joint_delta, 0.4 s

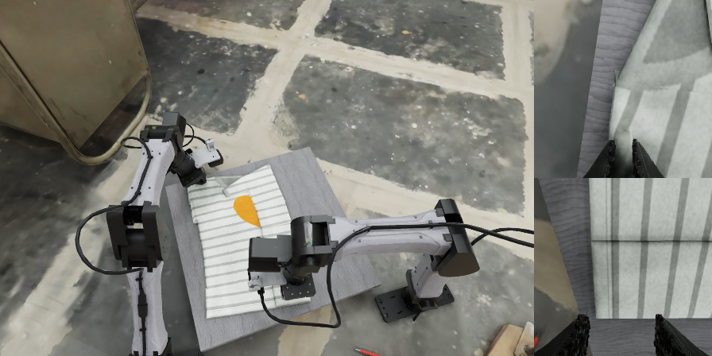R joints 75 101 93 -78 0 -9, 86 -5 159, 2 6 -100, 99 -11 1, 43. L joints -16 135 128 -74 18 60, 461 146 98, 5 -32 -94, -98 -21 2, 12. Camera -118 107 939, 53 -15 -83, -27 -96 0

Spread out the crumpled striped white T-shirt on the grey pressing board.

R435503476610552562501 L499499503499501499488
